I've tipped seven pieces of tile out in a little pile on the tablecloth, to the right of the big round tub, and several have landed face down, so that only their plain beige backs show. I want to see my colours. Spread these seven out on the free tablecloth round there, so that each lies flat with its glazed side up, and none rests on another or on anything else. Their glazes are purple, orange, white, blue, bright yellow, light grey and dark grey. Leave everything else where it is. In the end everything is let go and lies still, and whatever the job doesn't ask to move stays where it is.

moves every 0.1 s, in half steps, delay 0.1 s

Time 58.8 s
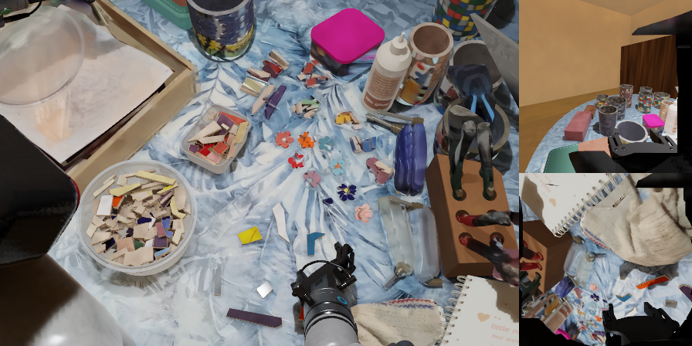C566 R520725316505580560417536458060e534634222 L450680414582527551553499415062e377672321

R509492493487566546500
R507492494489570547500
R505496491488574544500
R503494493486576542500
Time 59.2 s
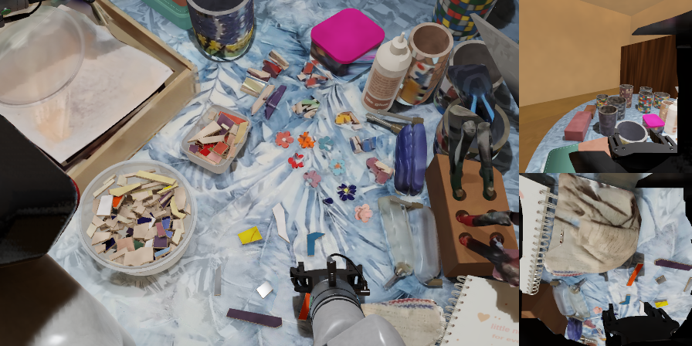C566 R522724313504586550400501506060e536632225 L450680414582527551553499415062e377672321

R501494492487574540500e505504526
R500494494488574538500e507502528
R507494494487576534500
R505494493486578531500
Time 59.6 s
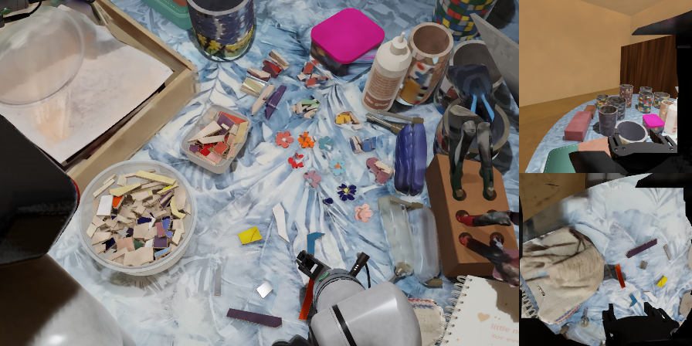C566 R522723311503592540423477559060e537635230 L450680414582527551553499415062e377672321

R501496492486578531500
R502496494488580527500
R502496494486580527500e501512539
R502494494485580524500e501508543
